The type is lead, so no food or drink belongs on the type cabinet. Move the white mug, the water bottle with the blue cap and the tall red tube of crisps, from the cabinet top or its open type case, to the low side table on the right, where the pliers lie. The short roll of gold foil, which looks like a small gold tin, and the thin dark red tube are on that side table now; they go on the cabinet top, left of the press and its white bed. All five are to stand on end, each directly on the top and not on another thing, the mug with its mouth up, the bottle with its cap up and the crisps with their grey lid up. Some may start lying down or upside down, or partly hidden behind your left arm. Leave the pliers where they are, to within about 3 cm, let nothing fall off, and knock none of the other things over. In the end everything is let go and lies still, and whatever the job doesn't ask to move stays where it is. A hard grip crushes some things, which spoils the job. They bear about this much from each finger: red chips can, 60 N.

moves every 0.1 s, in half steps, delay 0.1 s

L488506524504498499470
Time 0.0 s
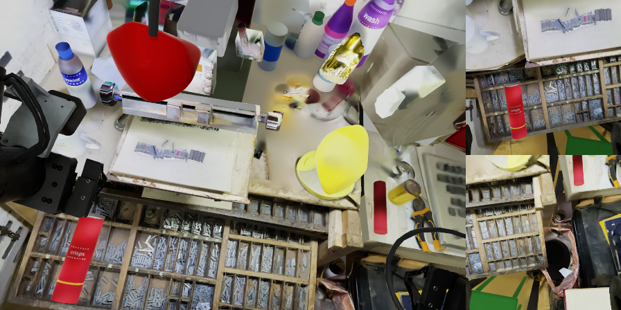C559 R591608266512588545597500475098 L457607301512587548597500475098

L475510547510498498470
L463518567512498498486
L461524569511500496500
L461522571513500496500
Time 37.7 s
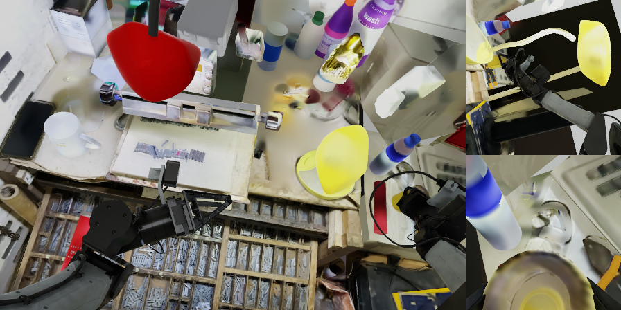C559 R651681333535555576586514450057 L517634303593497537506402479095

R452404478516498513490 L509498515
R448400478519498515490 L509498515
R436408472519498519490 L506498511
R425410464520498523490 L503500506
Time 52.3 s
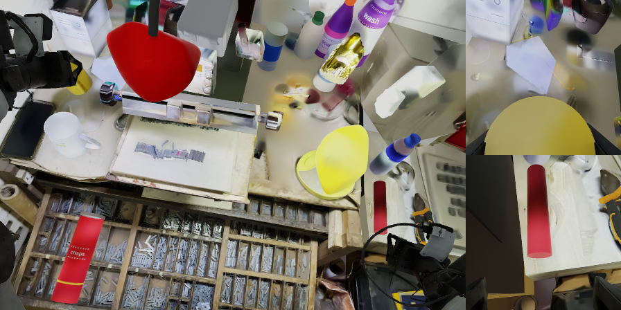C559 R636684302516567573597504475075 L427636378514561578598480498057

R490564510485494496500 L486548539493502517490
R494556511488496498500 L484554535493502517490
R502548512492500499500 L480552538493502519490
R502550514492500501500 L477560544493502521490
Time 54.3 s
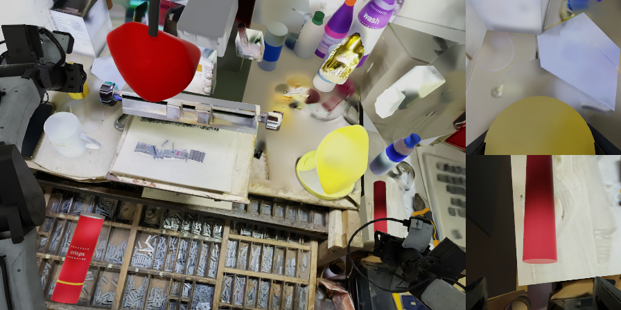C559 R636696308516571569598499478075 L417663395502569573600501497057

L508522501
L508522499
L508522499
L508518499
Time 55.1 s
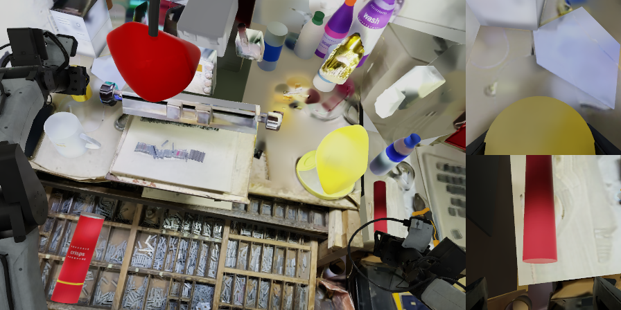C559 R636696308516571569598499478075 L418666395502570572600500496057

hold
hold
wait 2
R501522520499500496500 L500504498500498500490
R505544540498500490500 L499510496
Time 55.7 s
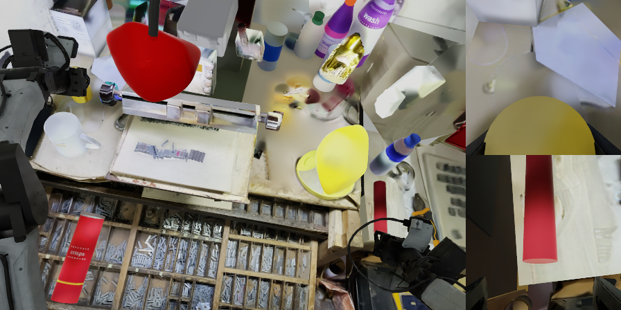C559 R636697308516571569598499478075 L418667395502570572600500496057

R504544536498500490500 L501512494
R509544539499500492500 L501506496
R520540547500502490500 L502500498
R521528543502502489500 L502496498
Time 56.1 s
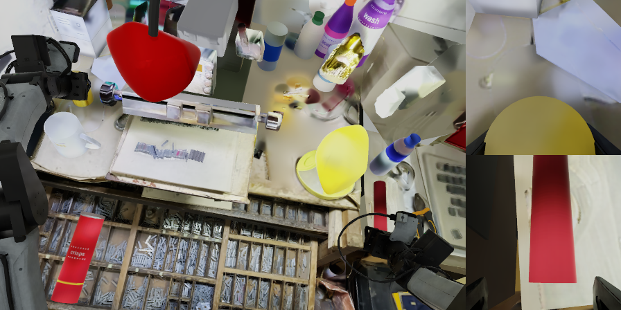C559 R635705315517572568598496480075 L418670394502570571600501497057

R512520524501502494500 L503498495
R511508514 L503500493
R514498512 L503500491
R512496510 L504500489
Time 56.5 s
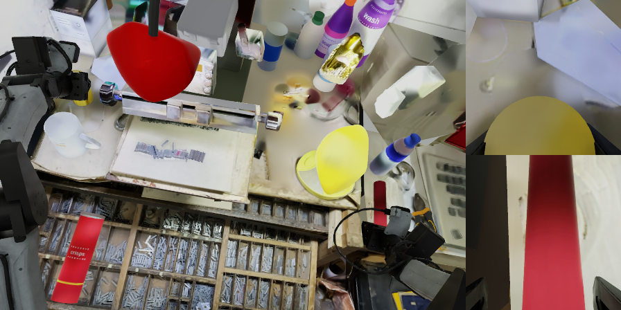C559 R636710319518572567598494480075 L418670395502569572600501497057

R507498507 L504502489
R507496505 L504500489
R505496503502502498493 L505500491496500499526
R505496503502502498493 L503500491496498499526
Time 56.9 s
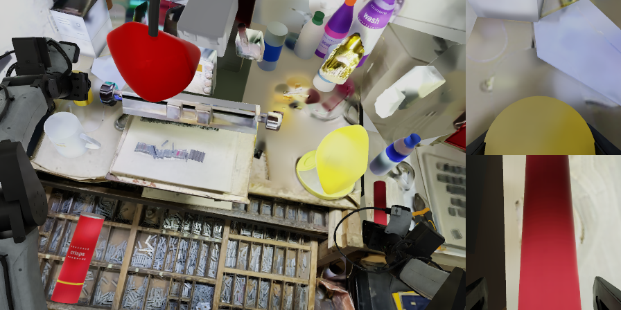C559 R637710319519572567598494480073 L418670394502569572600501497061

R505496503502502498486 L502494498498500500515
R505496503502500498486 L499480506
R504496501502500500486 L497478509
R502498502502500500486 L498476511507500503500
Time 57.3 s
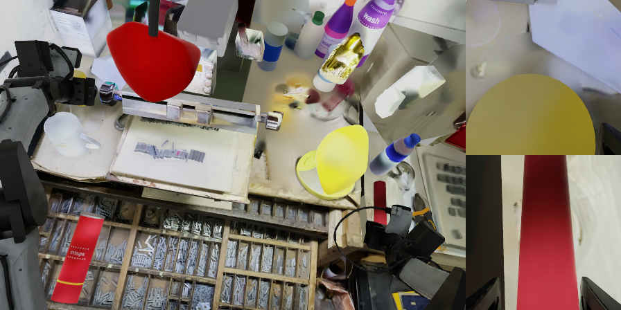C559 R637710320519571567598493479054 L419673392502572569600500497081

R502500500500500500486 L498476511507500503500
R502500500500500500486 L497478509507500503500
R500502498500500500486 L497478509506500501500
R500502498500500500486 L497478509
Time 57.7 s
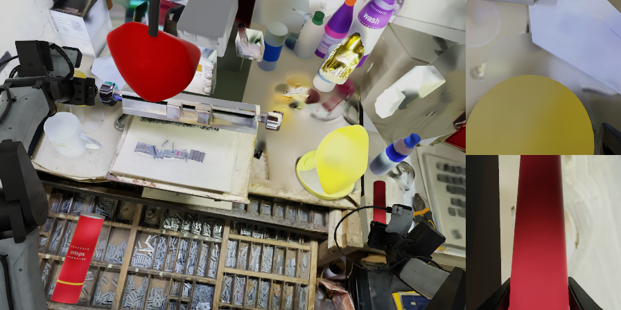C559 R638709320520571568597493479036 L419673392502572570600500497081

R500502498500500500493 L497480507
R500502498500500502493 L499486504
R502476500498500500493 L499488494
R505450503 L500482486
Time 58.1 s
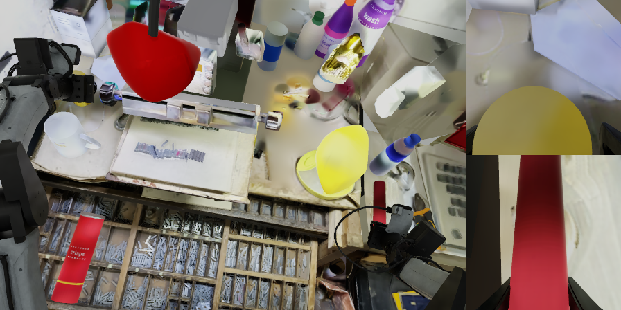C559 R638709320520571568597493479035 L419671393502571571600500497081

R505422493502498502490 L498476478
R507394483506494499490 L499482468
R507378479512490498490 L498494464
R497368472517486495490 L497504460494500499500
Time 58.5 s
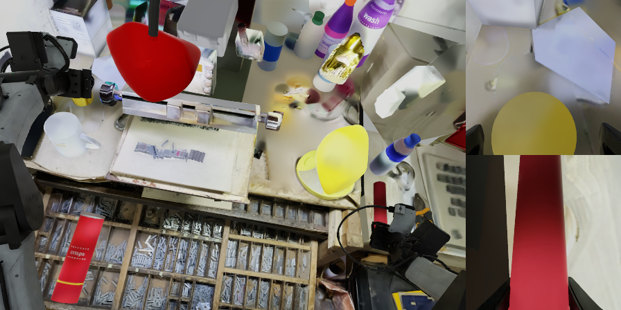C559 R637705318518574565598495479035 L419664392501568573600501497081

R484370466519484495490 L495504460494500499500
R467380461518480497490 L495500458494502499500
R448378454518476497490 L497478434493500497493
R433374442520474497490 L501458409493500493493
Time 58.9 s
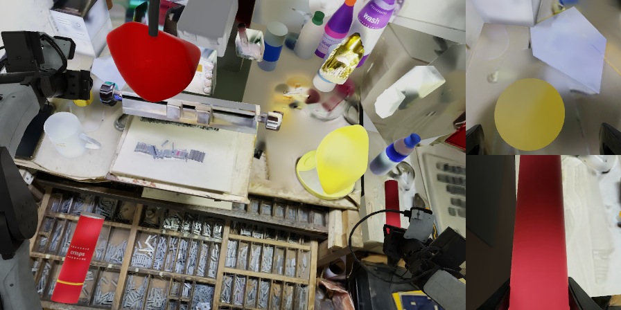C559 R635691311515570570598496483035 L420660387501569573600501497080

R430382447519476495490 L506454402494500489500
R431394455521476494490 L513460409496502487500
R432410459520478497490 L521482411493502483500
R450432468516482497490 L519514432489502484500
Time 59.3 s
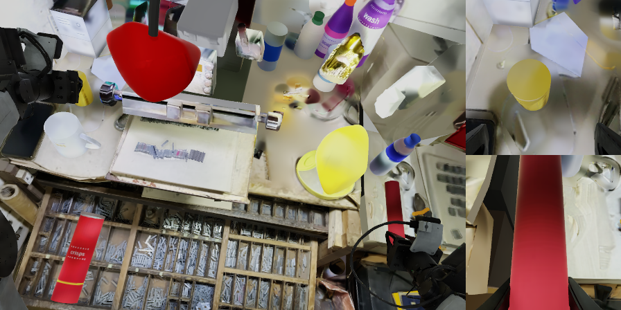C559 R626677303509565576600497491035 L422646374503567574600500497075

R449432472515482495490 L522524429486500480500
R440432470517482495490 L525524423486500476500
R427428464520480497490 L531518409485500472500
R443436473517482495490 L523512431490500477500
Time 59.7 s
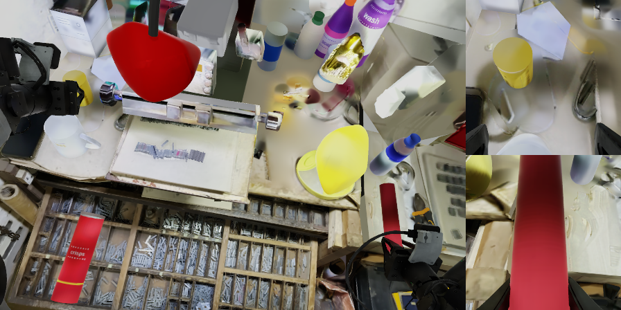C559 R618671298505561579600498496035 L426644364508569572600492496075

R437440476517480495490 L531516432490502475500
R429446474518478497490 L540528424485502470500
R415444468520476497490 L548534413480502467500
R430448479517478495490 L535528433485502472500
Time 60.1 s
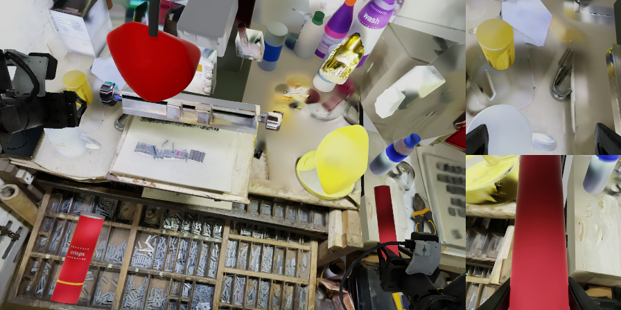C559 R611665293500557582600498501035 L432641354515569571598483496075

R422452485517474495490 L542522438485502472500
R414458484518474497490 L552526434482502468500
R401458480518470497490 L565526426480502465500
R422462485516476497490 L551522443485502470500
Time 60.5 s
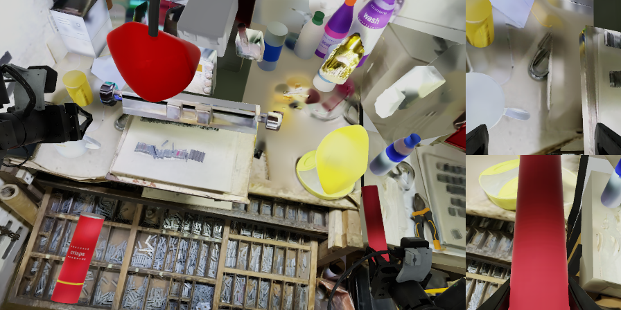C559 R601661291493552585599497510035 L438640344523569568596472497075

R423464489516476499490 L562518449485504470500
R413468490516474499490 L574516447480504467500
R399466489516472501490 L585514439478506465500
R421468489514478502490 L565516452483504470500
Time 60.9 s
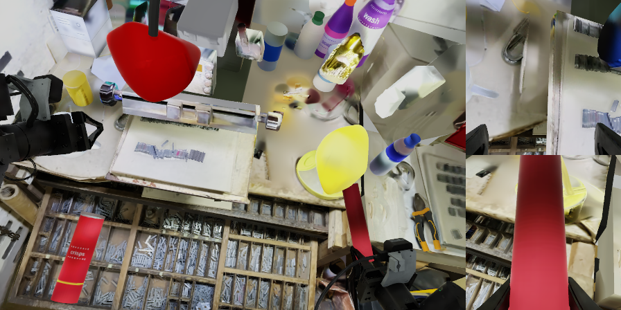C559 R589657290485547587598495520035 L447637337532569566592461497075

R423472491512478502490 L563514453483502470500
R417474492513478504490 L568516448479502471500
R401472492513474504490 L581510440476504468500
R423476491511480504490 L563512453479504473500
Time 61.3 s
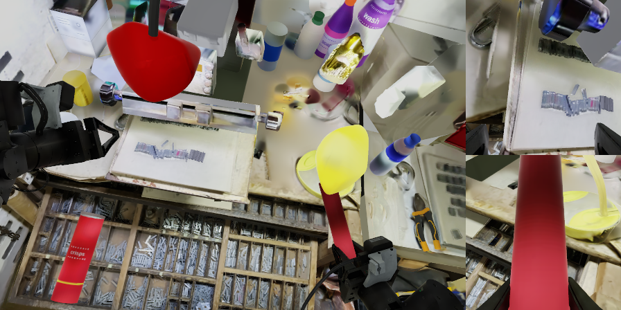C559 R578654291475543587595493530035 L457633331540566563587450497075

R428476492511480504490 L559514453479502473500
R421478491513478504490 L564516449477502473500
R407476491513474504490 L575512439475504472500
R429480490509480505490 L559514451478502477500
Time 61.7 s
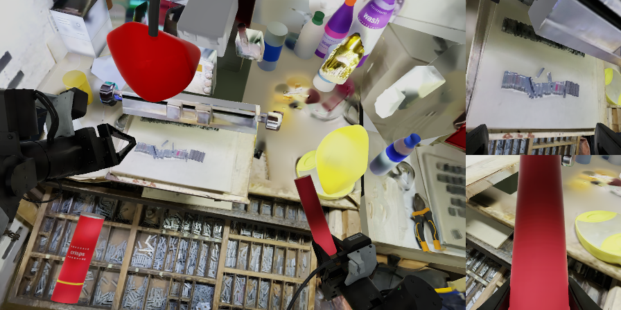C559 R566652292465538586591492540035 L467628324548564560581442497075

R432482491509482505490 L557516452478502475500
R426482492511480504490 L560520447476502476500
R412484493511478504490 L571516439473504474500
R436494491505484503490 L555518452476504478500
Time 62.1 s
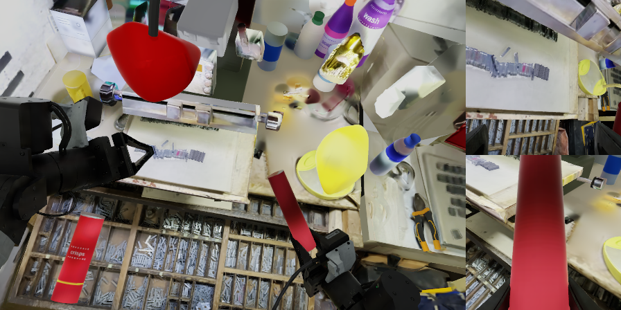C559 R554648294455532583586489551035 L477624318555561557575434498075

R439504496503486504490 L553524456476504478500
R431508502504484501490 L560532459474504478500
R417508504504480501490 L572530455474504478500
R422510509502482502490 L560538474477502484500
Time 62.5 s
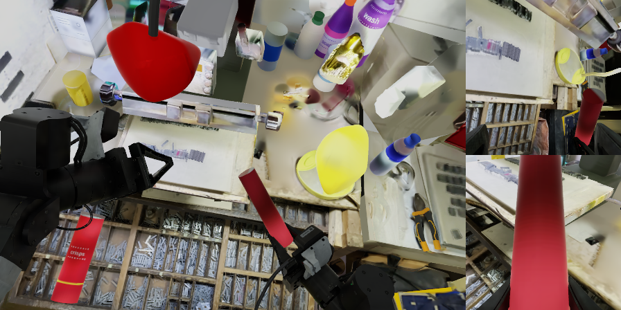C559 R541648295445528579579488560035 L487621311563557553568427498075

R438504515504486501490 L541548491478498490500
R450496519506490501490 L525560504479496495500
R461486521508492501490 L519566507480496499500
R470482517508496501490 L513566506478498502500
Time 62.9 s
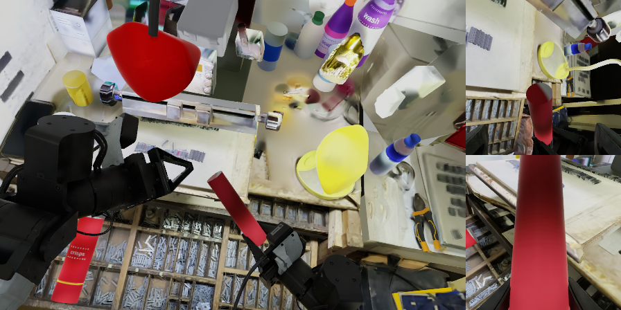C559 R530652296437528573573489568035 L494620310568553551563422498075

R476484514508496501490 L507564503478498504500
R478484514508496501490 L500558502480498503500
R480484514506496501490 L500554500484498503500
R482484511506498501490 L500554500484500503500
